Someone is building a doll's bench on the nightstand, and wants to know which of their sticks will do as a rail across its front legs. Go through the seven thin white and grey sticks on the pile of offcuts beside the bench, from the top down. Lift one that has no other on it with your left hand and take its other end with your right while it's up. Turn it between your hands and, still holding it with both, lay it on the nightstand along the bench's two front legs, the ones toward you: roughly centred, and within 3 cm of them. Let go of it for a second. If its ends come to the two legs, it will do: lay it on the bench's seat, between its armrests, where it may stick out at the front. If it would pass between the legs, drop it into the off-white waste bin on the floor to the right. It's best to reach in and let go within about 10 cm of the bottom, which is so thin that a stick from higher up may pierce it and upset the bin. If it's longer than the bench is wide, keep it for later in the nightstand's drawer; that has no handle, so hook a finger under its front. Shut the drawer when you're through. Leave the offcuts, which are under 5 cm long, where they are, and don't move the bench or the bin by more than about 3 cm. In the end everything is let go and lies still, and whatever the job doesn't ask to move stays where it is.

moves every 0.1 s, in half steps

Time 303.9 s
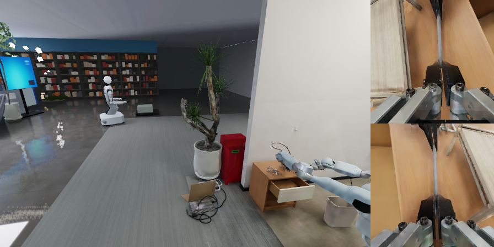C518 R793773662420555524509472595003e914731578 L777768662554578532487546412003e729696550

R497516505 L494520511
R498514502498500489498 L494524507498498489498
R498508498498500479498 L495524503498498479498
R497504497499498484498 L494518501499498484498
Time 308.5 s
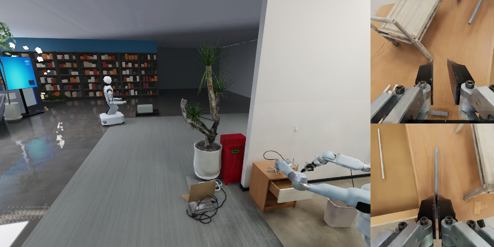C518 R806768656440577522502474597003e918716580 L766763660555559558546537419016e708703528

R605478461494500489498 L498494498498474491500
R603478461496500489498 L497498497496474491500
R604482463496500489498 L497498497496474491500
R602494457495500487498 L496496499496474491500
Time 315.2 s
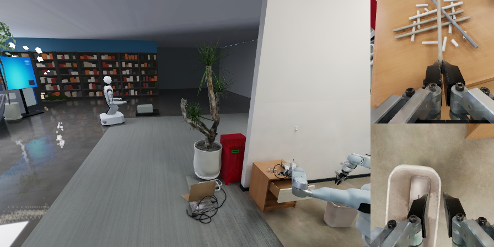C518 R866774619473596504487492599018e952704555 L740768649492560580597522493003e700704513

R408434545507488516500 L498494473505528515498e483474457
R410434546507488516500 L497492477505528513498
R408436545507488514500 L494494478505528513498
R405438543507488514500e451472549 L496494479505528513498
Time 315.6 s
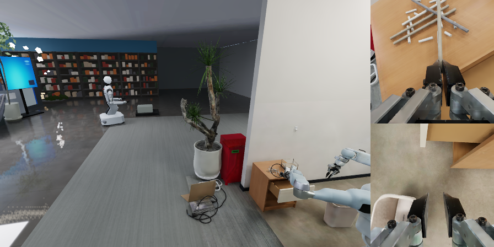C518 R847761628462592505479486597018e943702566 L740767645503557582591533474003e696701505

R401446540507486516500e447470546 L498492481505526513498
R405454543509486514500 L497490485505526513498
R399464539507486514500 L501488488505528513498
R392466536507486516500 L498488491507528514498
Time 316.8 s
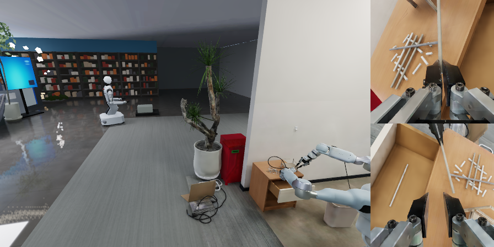C518 R779747647431572501458459581018e899704588 L746762642535554577549560436003e695696500

R435532525502494509500 L510490508504518509498
R451538520502496509500 L508490508505514507498e502504511
R468536516503496507500 L505494505503510507498
R477532511 L507494506501508504498
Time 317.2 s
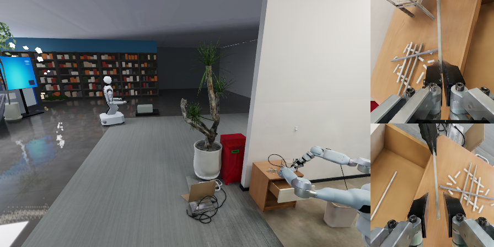C518 R768753650427568499457455578018e889708589 L748761643539554575539563433003e696696502

R488518508 L505496503500506502498
R497508503 L502496502
R502504502 L500494502
R502504500 L502494500
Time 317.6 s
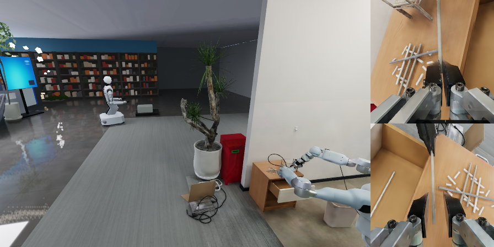C518 R767755650427568499457455578018e887708589 L748761643540555574538563433003e696696503

R502504500 L502494500
hold
hold
hold
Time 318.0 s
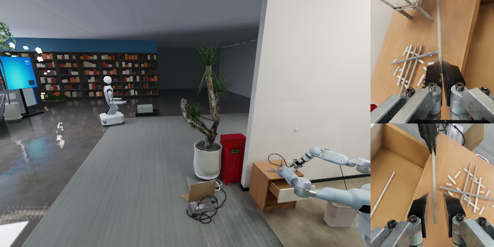C518 R767755650427568499457455578018e887709589 L748761643540555574538564433003e696696503

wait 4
R497516505
R495534511
R495538513
R497530512
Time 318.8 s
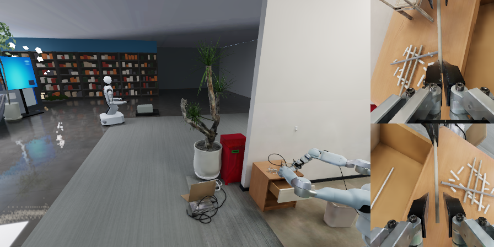C518 R767761652427568499457455578018e885711589 L748761643540554574538564433003e696696503

R498514508
R499508504
R498502502500500502481
R498500500500500500481
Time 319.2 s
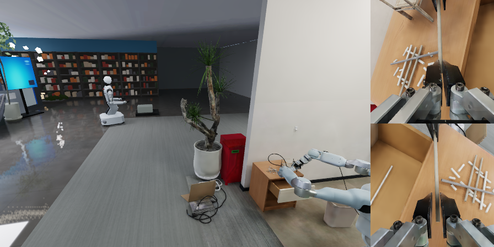C518 R767762653427568499457455578010e884711589 L748761643540554574538564433003e696696503

R500500500498500500490
hold
hold
hold
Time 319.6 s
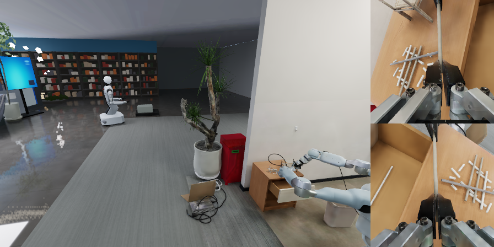C518 R767762653427568499457455579003e885712589 L749761643540555574537563432003e696696503

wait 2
R510502502498504502498 L507502506500504502498
R520504502495510503498 L516502512497510503498
R530508504493516505498 L525504518493516505498
R534510503492518507498 L528504520490518506498
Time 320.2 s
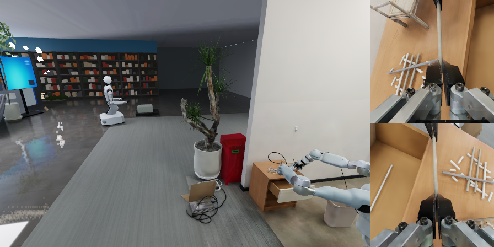C518 R771763654425567503465458583003e891714588 L752761645545558568530562428003e698695509

R546512504490524508498 L539506527488524508498
R556516504488530510498 L549508531488530510498
R558516505487532512498 L552508534487532512498
R556516504487532512498 L552508536485530511498
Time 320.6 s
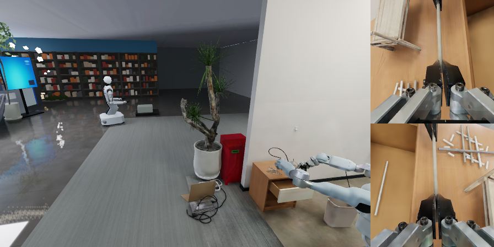C518 R783766655423562513487464592003e906720584 L763762651553567552509557418003e706693525

R556516508488530510498 L553510538486530509498
R555518510488530510498 L554512543486530509498e580520601
R534512505492518507498 L531512527490518506498e552520562
R521516515497508503498 L520518531496506501498
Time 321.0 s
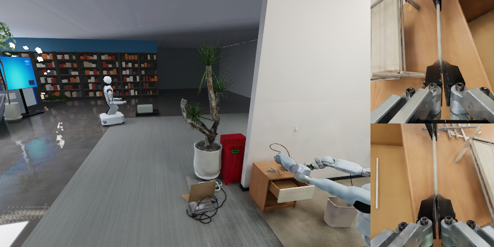C518 R792769658423559523505470595003e916725579 L772764657557573537491550414003e719694542

R515520524498504502498 L515522536498504500498
R519524527496504501498 L516526538498504502498
R509516516e492516498 L507518524
R500516508e492516498 L499520514
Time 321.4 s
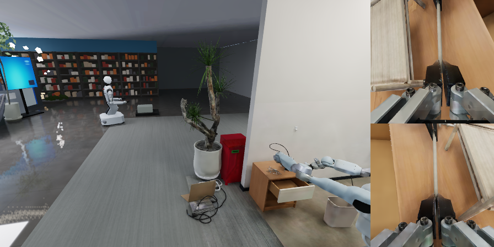C518 R795773663423559524508471595003e915726579 L775767663558574535488549414003e727698549

R497520503 L496524509
R500516500500500492498 L497526505498498491498
R498508498499500484498 L495524503498498483498
R497504495499500485498 L494518501499498487498
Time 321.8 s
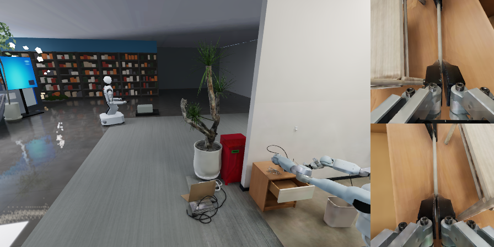C518 R795774664427563524507471595003e912725581 L775770664563570534492550414003e729702550

R499504496499500487498 L496518501498498489498
R501506494499498485498 L498518500499500485498
R499506496499498485498 L496520499499498485498
R499506496499500487498 L498518500499498487498
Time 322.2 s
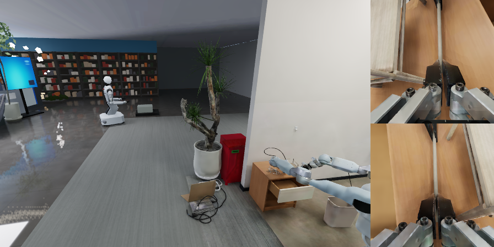C518 R795774664433570524504471596003e910722582 L775772664569563535497551414003e730707551

R499506496499500487498 L498518500498500489498e515536505
R499506496500498492498 L498514500497500493498
R499504496 L498508500
R501506496 L498506500
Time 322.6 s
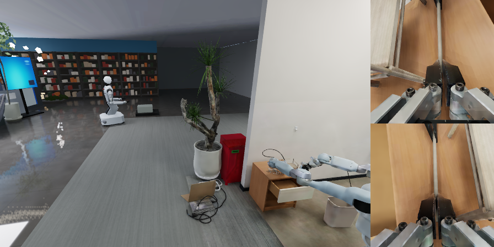C518 R795774664436573524503471596003e908720583 L775773664572561534498550414003e732711551

R501506496 L500508500
R499506496 L500508500
R499504496 L498506498
R499504496 L498506498
R499504496 L498506498
R501504496 L498506500
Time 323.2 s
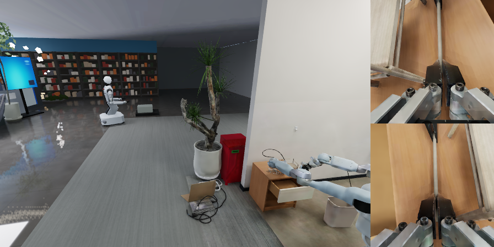C518 R795774664436573524502471596003e908720583 L775774664572561534499550413003e732711552

R501504496 L498506500
R499504496 L498506500
R499502496 L498502498500498502514
R501500496 L498498498500498502514
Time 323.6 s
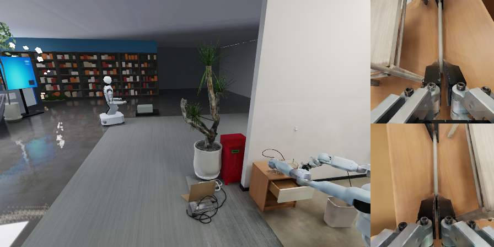C518 R795774664436573524502471596003e908720583 L775773665572560535500550414009e732711551

R499500496500500500515 L500496498500502502511
R500498498500500500515 L501498496
R502496500500502500511 L501500496
R502496500 L503500497
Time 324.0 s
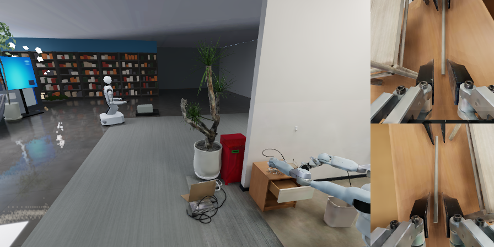C518 R795774663436573524502471596015e909720583 L774773665571561535499550414015e732711551

L503500497
L503500497
L503500497
L503500497
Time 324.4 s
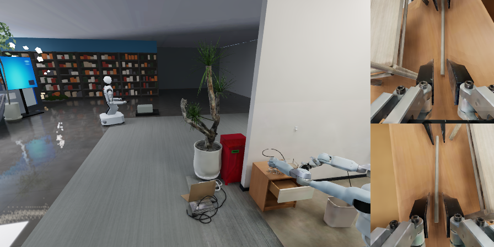C518 R795774663436573524502471596016e909720583 L774773664571561534499550413015e732710551

hold
hold
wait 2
R502506502 L492482492500496498500
R502512502 L485464482498492498500
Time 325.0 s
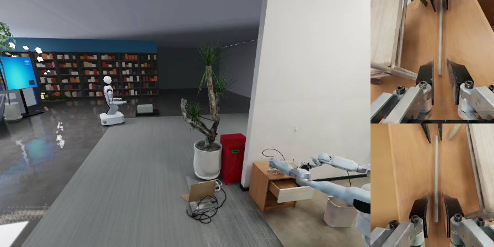C518 R795774663436573524502471596016e909720583 L773771663571561535501549413016e728709549

R500512500 L486454481499490496500
R502510500 L496454483499490496500
R502510500498500500484 L499470485497486493500
R502510500498500500484 L498478491497480493500
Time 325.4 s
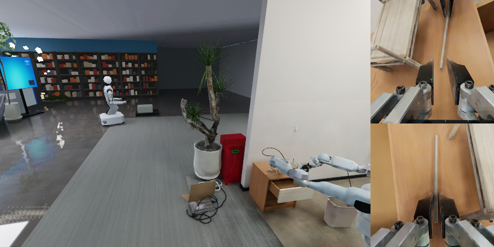C518 R795774663435573524503471596006e909720583 L769765660568560542513547413016e718705540

R502508500500500498492 L502488490496476491500
R500506500 L504486491496474491500e459506452
R501480486 L502488490496472489500e461512453
R500452471e520470500 L504488493497470487500
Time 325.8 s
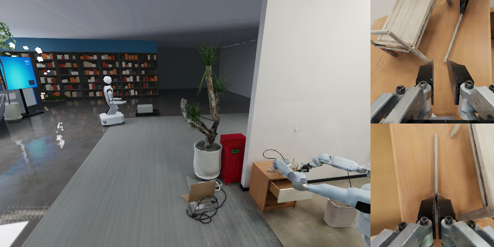C518 R796773661437574524503472596003e910720583 L767763660561558554534542416016e710705530

R497444465498508502498e530474494 L504496491493468486500
R495448466497520503498 L504494491492468488500
R493460458495524505498 L502496490494468489500
R492458453494526507498 L502494492495468487500
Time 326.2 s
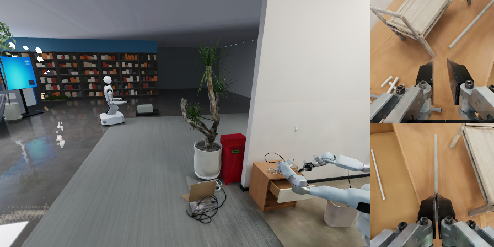C518 R795764654438573530519477595003e916713582 L765762659550556566558535426016e705707523

R498462461497530503498 L502498490493468486500
R507466469498534500498e513362497 L499498494494466489500
R504474472496534499498e497398497 L499498494494466489500
R500476482496532501498 L499498494492468488500
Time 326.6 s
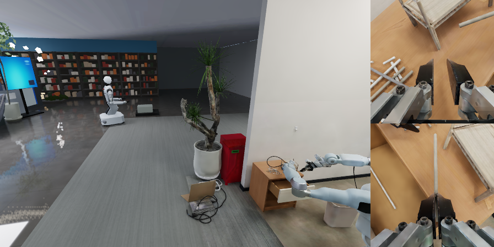C518 R796759649446573542545482588003e918692582 L763762658536556574578525443016e702709518

R490482488495532503498 L497498495492468488500
R487484493493534505498e474478509 L495498497494466489500e499524494
R482482500495532505498e465476511 L495500497494466489500
R484484509495532505498 L495502497495466487500
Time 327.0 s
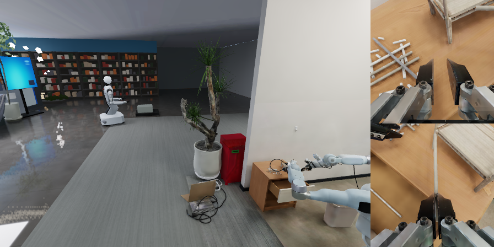C518 R794757648457574551566488574003e912688584 L759763658520558579592516464016e702713517

R482490515493534505498 L496500499494466489500
R479490522494536507498e444474512 L496502499492468488500e508500518
R476492525494536507498e436470511 L496500501493468486500e509492523
R483492533495536503498 L485498503494466490500
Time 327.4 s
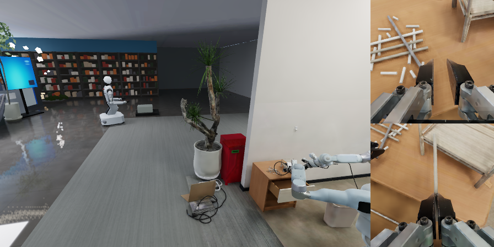C518 R790757652468576556583495555003e900686586 L756764658505561579599507489016e704714521

R479490538495536505498 L489498504494466490500
R475492538492534507498 L493500503494466489500
R475496538495530505498 L489504502494466489500e519494533
R478498542495528505498 L487504503492466488500e519490533
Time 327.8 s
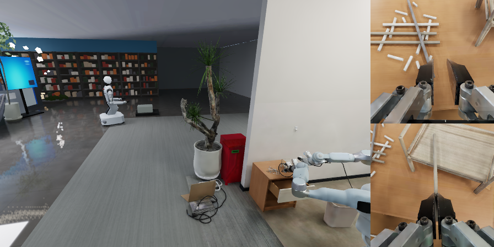C518 R786757659479578559594499534003e888686588 L753765658490566575599499514016e708715526

R484506535497518503498 L483500504494468490500
R493508533500508502498 L487496505496470491500
R497508524 L489500504495476493500
R498506518 L493502503495480493500
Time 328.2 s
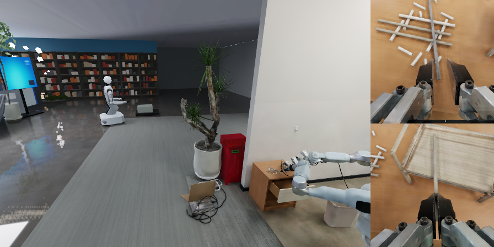C518 R784759664482579559596500529003e882688589 L750765658480569569594495533016e712715532

R496502509 L491504502497484493500
L493502503499488496500
L496504499498492498500
hold
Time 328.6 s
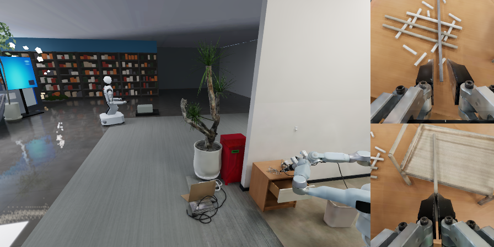C518 R784759665482579559596500529003e881689589 L749765659476570567592493539016e714716534

hold
hold
hold
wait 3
R500500500500500500517 L502520500
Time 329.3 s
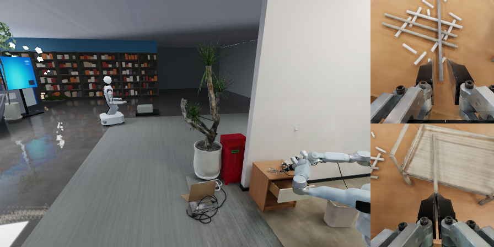C518 R784759665482579559596500529004e881689589 L749765659476570567591492540016e714716534

R500500500500500500517 L504538501
R500500500500500500513 L504542499
L504532499
R503474484502494500500 L502516500
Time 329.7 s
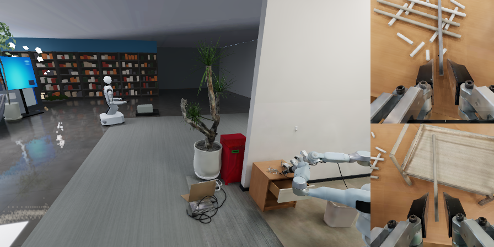C518 R784759665482579559596500530019e882688588 L750772659476570567591492540016e715719534

R505448468504490499500 L502508500
R503444468504490499500
R494468470504480499500 L500502500500500500484
R496488472507470497500 L500502500500500500484
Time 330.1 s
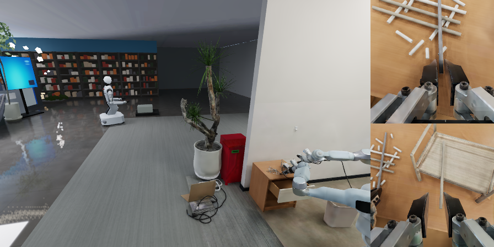C518 R784750659475576559591498541019e888684588 L750773659476571567591492540006e715719534

R499498475509468496500 L500500500500500500492
R496502472509468496500
R494504472509468496500 L500476500
R495506474509470496500e529470488 L500452500
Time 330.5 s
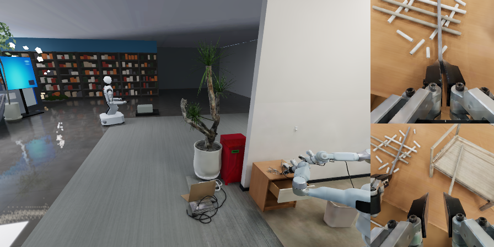C518 R782750655463573557579493561019e896683587 L750771658476571566591493540003e714718533

R495506474507470495500e525462487 L494462482504514509497
R498502479509468496500 L484486462507528516498
R499504484509470496500 L479512444504532519497
R500508482509470496500e517470487 L486514444506534520497
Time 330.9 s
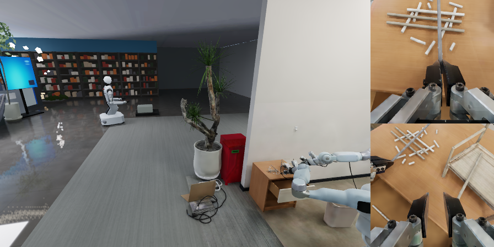C518 R780750650451570552562486577019e901678585 L747767652482565574597502522003e706716523

R494508482509468496500e509462486 L487512448506534520498
R498504489509470496500 L480512449504532519497
R498506491509472496500 L481508455504532519497
R497504495509472496500 L478506458506532520497
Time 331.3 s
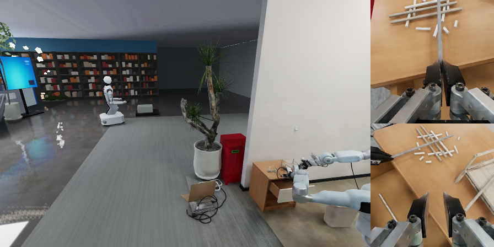C518 R778751647442568544542479588019e902673583 L743769643492559580599516498003e698713508

R495504495509470498500e498476491 L479502463506530520497
R496502501509470498500e493476492 L477498464506530520497
R497506503511470496500 L478494469506532520497
R493504505511472496500 L475494472506530518497
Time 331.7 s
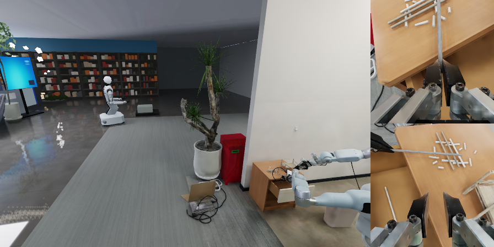C518 R776752646434567534520472594019e901671582 L740769636503555583592531476003e694709495

R491506504509472496500 L478492479506530518497
R489506506509470498500 L478490481506530520497
R492506510509470498500 L476486489508530520497
R492510510509470496500 L479484493508530518497
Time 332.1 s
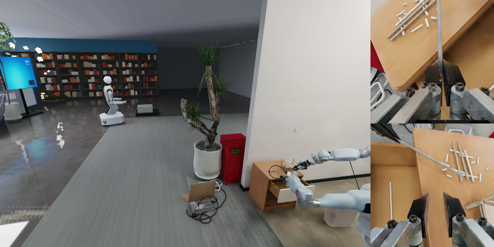C518 R773753646428566522497465594019e898671583 L737768632516552584578545457004e693706487

R489508512509472496500 L484484499506528518497
R489508512509472496500e477526511 L487482503508528520497
R491508512509472498500e479530514 L494480511508530520497
R487504512508474500500 L497480514506528520497
